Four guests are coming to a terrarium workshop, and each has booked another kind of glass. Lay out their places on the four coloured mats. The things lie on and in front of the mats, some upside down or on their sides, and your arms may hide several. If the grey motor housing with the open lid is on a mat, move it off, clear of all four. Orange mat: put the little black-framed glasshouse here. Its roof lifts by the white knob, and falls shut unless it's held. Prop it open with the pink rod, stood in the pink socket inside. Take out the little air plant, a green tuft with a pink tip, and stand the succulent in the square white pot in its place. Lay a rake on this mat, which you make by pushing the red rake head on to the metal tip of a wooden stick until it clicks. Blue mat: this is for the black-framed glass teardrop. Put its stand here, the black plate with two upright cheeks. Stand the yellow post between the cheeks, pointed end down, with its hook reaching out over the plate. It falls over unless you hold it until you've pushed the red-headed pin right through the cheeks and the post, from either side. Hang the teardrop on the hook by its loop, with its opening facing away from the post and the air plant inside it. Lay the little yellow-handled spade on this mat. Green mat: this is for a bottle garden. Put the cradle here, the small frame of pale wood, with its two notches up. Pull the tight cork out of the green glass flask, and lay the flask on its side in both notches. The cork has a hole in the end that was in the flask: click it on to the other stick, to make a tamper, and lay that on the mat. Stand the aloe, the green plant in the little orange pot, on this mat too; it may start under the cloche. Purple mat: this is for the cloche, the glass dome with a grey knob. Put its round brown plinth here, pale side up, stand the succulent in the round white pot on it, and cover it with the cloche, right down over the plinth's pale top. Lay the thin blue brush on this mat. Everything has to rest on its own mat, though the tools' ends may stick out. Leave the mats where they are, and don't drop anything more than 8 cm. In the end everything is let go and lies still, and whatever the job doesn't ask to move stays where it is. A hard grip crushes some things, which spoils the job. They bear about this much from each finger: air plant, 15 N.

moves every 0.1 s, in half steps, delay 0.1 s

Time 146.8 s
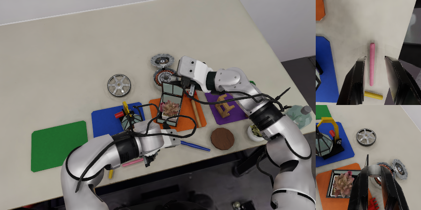C562 R510636346419546537523466591017e571618288 L495675299501600498533498406025e469610275

L499536504
L497520503
L498512500
L498506500500502502475
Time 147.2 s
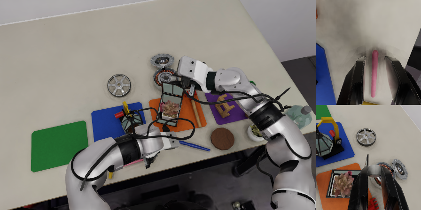C562 R510636346419546537523466591017e571618288 L495679299501600499533499406018e469613274

L498506498500502502475
L498506498500502502489
L498504498500504500495
L498504498500502500495
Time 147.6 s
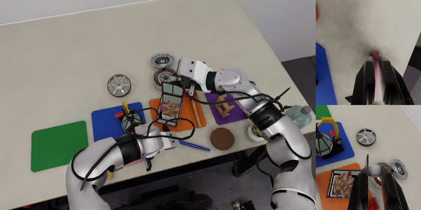C562 R510636346419546537523466591017e571618288 L495679300501600499533499406007e469613275

L498504498500502500495
L498498498
L498492498
L498472498
